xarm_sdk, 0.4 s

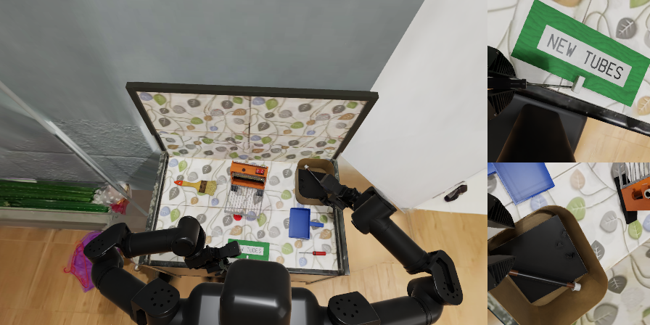R 472 -297 135, 38 27 -89, 81 -56 18, 31. L 180 106 46, 0 -31 -95, -94 -31 10, 13. Camera 51 26 1262, 44 2 -90, 5 -100 0
right.set_servo_cartesian([472.2, -296.9, 135.5, 168.5, -25.4, 60.5])
right.set_gripper_position(282)
left.set_servo_cartesian([179.8, 106.2, 45.7, 173.9, -17.3, -69.9])
left.set_gripper_position(121)

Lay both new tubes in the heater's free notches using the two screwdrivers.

right.set_servo_cartesian([406.1, -297.4, 128.2, 171.6, -23.1, 69.9])
right.set_gripper_position(292)
left.set_servo_cartesian([182.2, 99.8, 48.2, 173.7, -17.4, -69.9])
left.set_gripper_position(0)
